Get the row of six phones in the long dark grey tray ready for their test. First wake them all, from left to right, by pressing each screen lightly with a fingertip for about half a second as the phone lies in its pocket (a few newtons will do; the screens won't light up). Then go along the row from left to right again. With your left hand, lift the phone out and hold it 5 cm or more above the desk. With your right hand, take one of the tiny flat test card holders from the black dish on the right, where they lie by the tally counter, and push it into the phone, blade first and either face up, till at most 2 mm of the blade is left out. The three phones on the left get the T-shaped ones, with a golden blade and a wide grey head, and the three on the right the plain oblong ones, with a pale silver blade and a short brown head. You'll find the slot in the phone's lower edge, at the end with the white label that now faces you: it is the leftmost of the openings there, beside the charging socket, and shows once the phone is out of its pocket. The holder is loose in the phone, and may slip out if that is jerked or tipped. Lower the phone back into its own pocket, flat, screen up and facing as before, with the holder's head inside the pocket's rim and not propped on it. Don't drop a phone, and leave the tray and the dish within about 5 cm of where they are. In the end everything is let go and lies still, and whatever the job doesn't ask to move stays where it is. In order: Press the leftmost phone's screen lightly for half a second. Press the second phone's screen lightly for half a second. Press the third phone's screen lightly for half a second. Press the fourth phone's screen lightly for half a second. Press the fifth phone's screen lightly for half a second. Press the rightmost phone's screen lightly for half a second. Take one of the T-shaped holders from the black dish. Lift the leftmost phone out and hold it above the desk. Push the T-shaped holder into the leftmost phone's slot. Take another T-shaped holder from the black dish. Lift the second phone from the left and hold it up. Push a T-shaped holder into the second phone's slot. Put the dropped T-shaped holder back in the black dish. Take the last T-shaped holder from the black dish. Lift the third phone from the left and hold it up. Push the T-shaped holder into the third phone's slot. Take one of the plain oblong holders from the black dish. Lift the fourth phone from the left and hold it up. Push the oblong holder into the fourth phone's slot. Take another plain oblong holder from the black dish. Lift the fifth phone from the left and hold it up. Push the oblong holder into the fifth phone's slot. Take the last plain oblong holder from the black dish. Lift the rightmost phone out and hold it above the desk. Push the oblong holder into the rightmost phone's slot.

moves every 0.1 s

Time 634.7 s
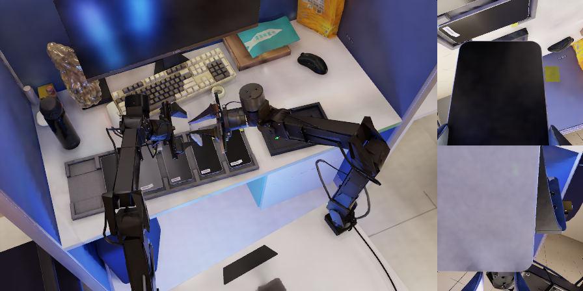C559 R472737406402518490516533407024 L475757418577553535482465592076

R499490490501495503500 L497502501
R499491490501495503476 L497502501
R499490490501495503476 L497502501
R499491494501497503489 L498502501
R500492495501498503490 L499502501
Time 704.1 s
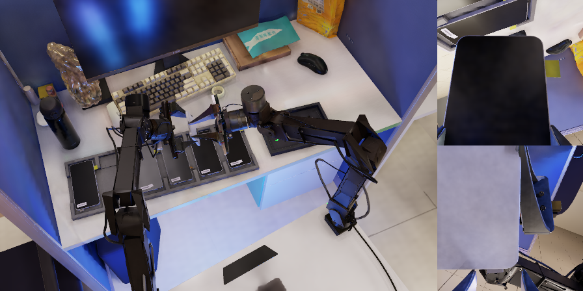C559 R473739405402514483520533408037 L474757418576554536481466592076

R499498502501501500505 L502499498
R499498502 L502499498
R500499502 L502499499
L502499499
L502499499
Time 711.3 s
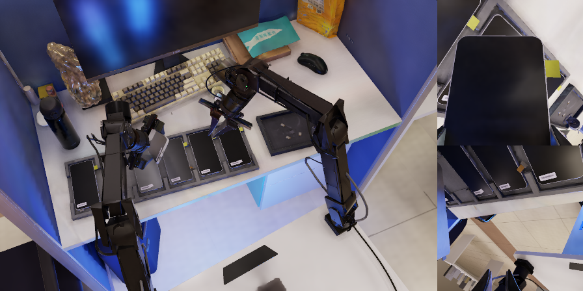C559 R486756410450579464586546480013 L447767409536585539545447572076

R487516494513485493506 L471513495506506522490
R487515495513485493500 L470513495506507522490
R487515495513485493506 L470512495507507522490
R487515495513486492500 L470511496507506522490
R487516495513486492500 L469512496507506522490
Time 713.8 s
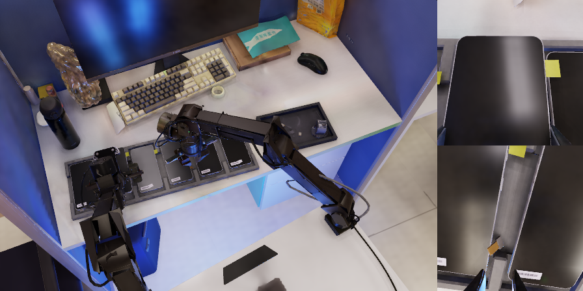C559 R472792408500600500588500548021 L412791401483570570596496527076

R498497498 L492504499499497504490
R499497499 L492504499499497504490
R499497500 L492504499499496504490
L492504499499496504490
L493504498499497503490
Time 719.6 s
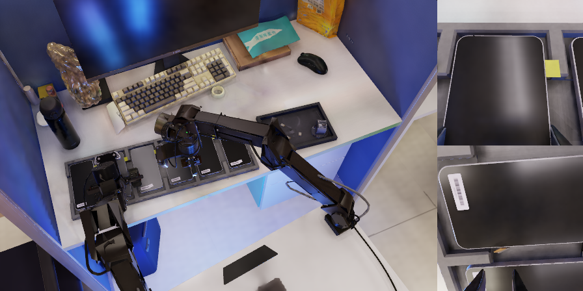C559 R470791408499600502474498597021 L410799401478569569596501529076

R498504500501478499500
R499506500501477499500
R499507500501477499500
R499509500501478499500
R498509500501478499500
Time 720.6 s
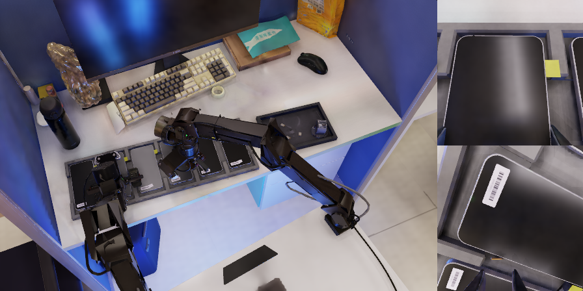C559 R470794408499600503431497573021 L410799401478569569596501529076

R500503499
hold
hold
hold
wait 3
R499502499499498499500
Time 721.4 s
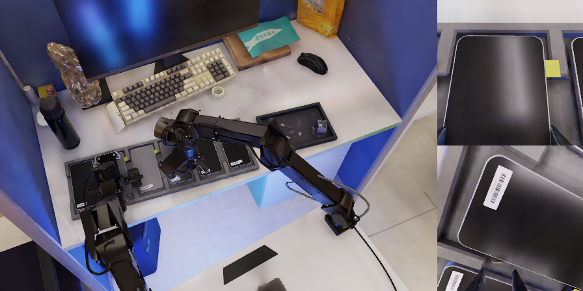C559 R470795408499600504431497572021 L410799401478569569596501529076

R499505498499496499500
R500508498499497499500
R501511498
R500510499
R500509499
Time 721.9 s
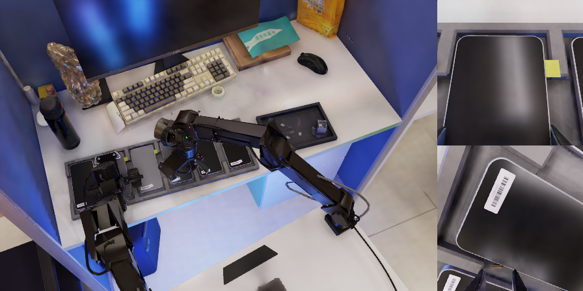C559 R469796408499600504428497570021 L410799401478569569596501529076

R500508499
R500507499
R501506499
R501505499
R501504499
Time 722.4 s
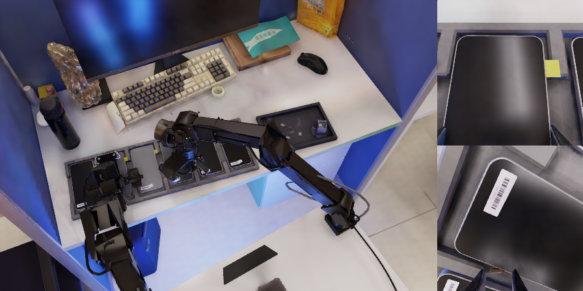C559 R469797408499600504428497570021 L410799401478569569596501529076

R500504499
R500503499
hold
hold
hold
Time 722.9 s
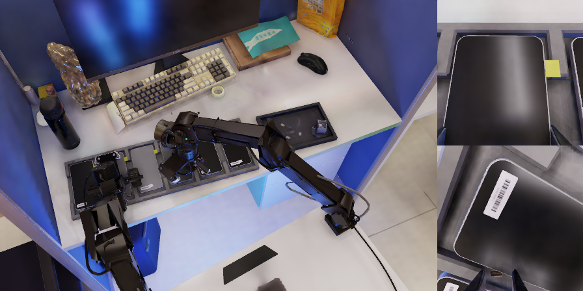C559 R469798408499600503428497570021 L410799401478569569596501529076

R500501500500500499479
R501501500500500499479
R501500500500500500492
R501500500500500500494
R501500500500500500494
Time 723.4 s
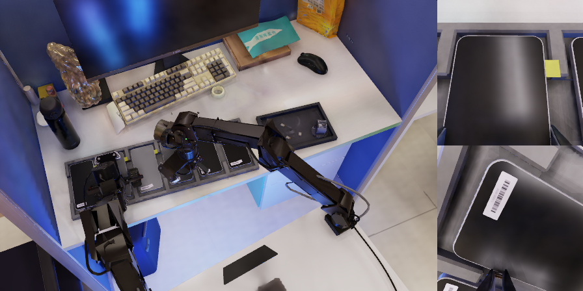C559 R469798408499600503428498570007 L410799401478569569596501529076

R501500500500500500494
R501497500
R501493500
R501488500
R499483500
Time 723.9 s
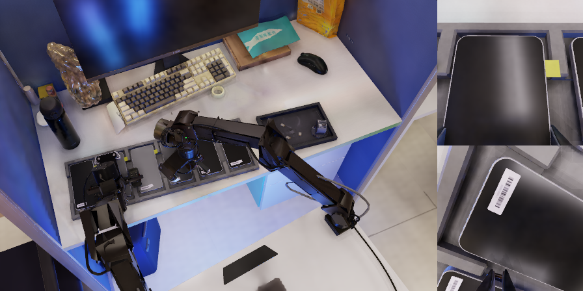C559 R470796407500600503428498570007 L410799401478569569596501529076

R499481500
R500482500
R500489500
R500496500
hold
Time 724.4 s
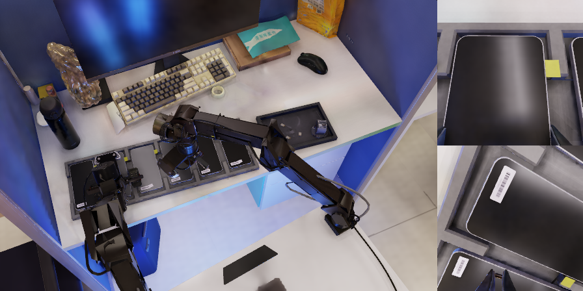C559 R470790408500600503428498570007 L410799401478569569596501529076

hold
hold
hold
hold
hold
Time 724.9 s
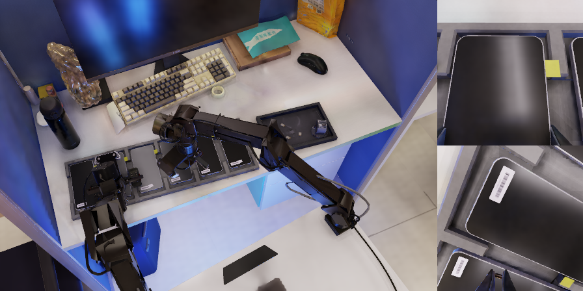C559 R469790408500600503428498570007 L410799401478569569596501529076

L500500500500500500514
L500500500500500500511
L500499501501500500508
L502500501
L501499501
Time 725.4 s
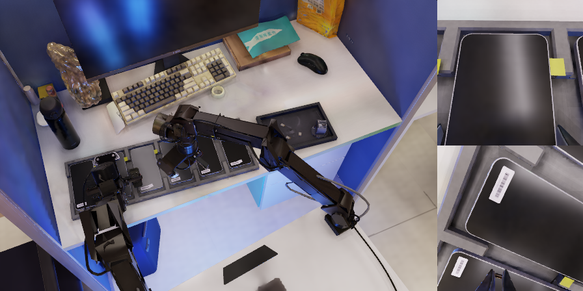C559 R469790408500600503428498570007 L409800400478570568595501530086

L501499501
R510496504500507500494 L501495501
R520492509500514500494 L501491501
R524487514500520501494 L500486501
R524486518501522503494 L498480503
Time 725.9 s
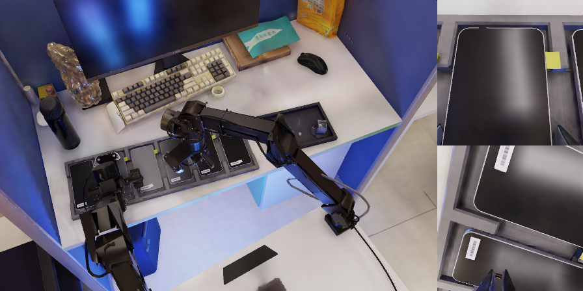C559 R477789410502600502441499580007 L410799399479572567595501530086

R526492516501522503494 L502475506
R526495515501522503494 L506473508503500501500
R524496515501523503494 L515480510
R524497515500523502494 L520485511
R525497515500522502494 L524490511
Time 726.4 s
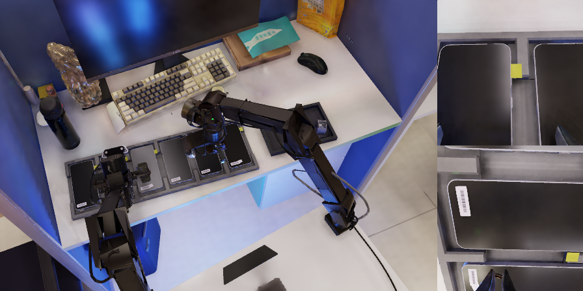C559 R491788417502600502471499596007 L418793402480572567596502527086

R526497516501522502494 L523490512503498500500
R525497516501522503494 L520490512504498500500
R525498515501522503494 L519490512504498500500
R526498515501522502494 L516491512504498500500
R526498515501522502494 L515493511503498500500
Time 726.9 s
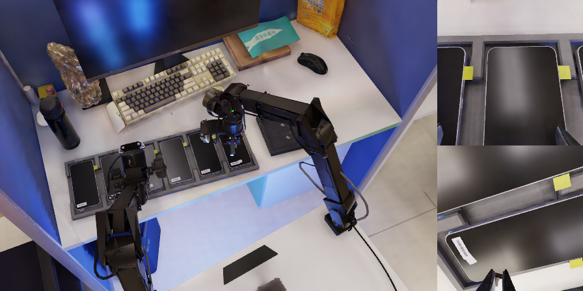C559 R505787423501600501505498600007 L430792405480571568596501527086

R526498516501522502494 L511496509503498500500
R526498516501523502494 L510497509503498500500
R526498515501523502494 L505498508503498500500
R526498515501522502494 L502498508504498500500
R526498515501522502494 L498496508504498500500
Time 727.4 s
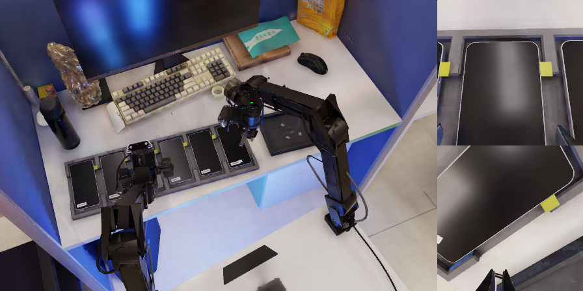C559 R518787430501600501539499592007 L434794406480571567596501528086

R526498515501522501494 L498495507504498500500
R527499515500522501494 L498494506503499500500
R527499515501522502494 L498493506503499500500
R527499515501522502494 L498494505503499500500
R526498515501522501494 L498494505503499500500
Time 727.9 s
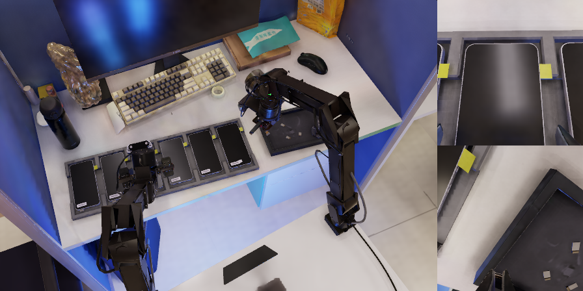C559 R532787437500600501568499573007 L434793407479571568596501528086

R527502515501522501494 L498495504
R528505515501522501494 L498496503
R518513511501515501494 L498497502
R508518507501508501494 L499498501
R502518504501504501494
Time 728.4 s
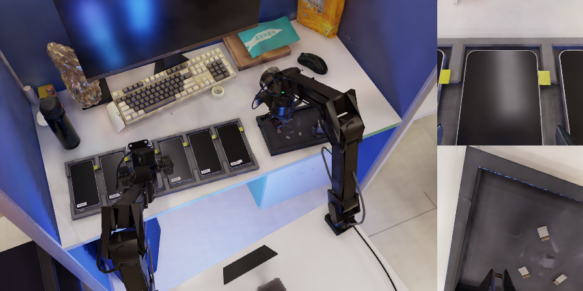C559 R541792441500600500583500556007 L434792408479570569596501529086

R501517503
R500514504
R500510503
R500505502
R501502502
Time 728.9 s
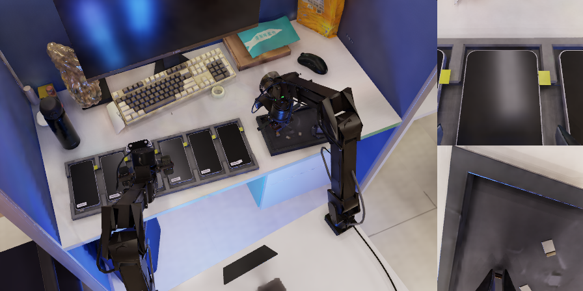C559 R541797441500600501584500555007 L434792408479570569596501529086

R501501501501501500516
R501501501501501500516
R501501501501501500511
hold
hold
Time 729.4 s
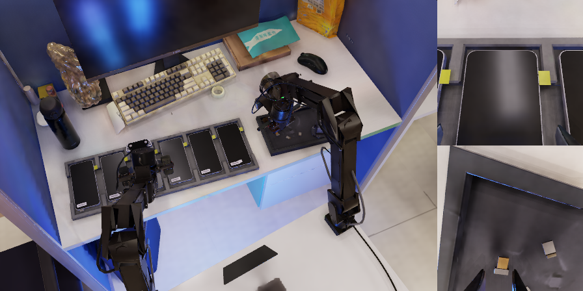C559 R541797441499600501584500555021 L434792408479570569596501529086

hold
hold
R501497499
R501494498
R502494498
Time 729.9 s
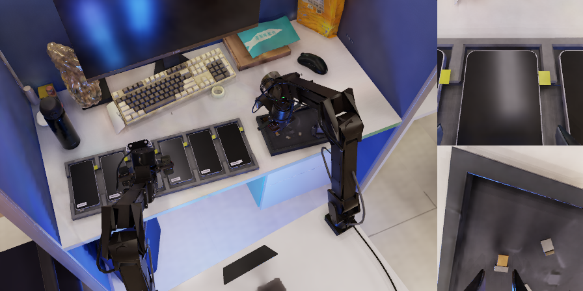C559 R541796441499600502584500554021 L434792408479570569596501529086

R503494497
R503493496
R503493496
R502496497
R501498498
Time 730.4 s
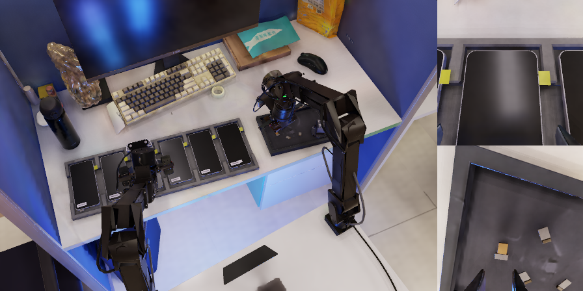C559 R542794440499600502584500554021 L434792408479570569596501529086

hold
hold
R501502498499505499500
R502505498499511499500
R502509498499511500500
R501511499500509500500
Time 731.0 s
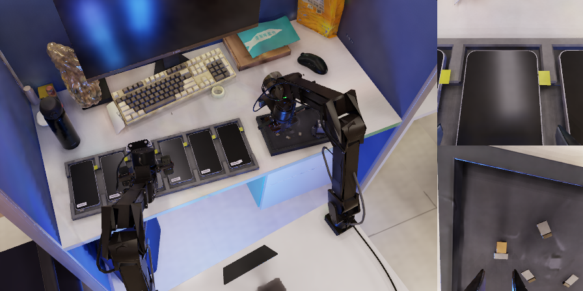C559 R542796440499600501589500545021 L434792408479570569596501529086

R500511500500507500500
R500509501500505500500
R500509501
R500509500
R500510500
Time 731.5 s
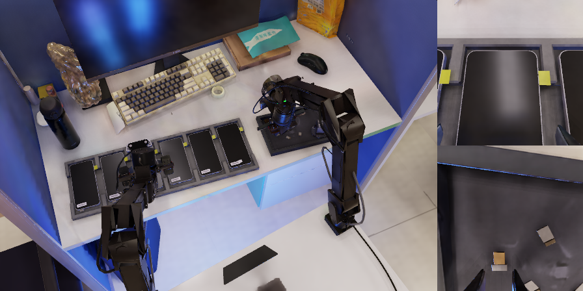C559 R542799440499600502592500540021 L434792408479570569596501529086

R500507500
R500504500
R500502500
R500502500
R500502500
R500502500
hold
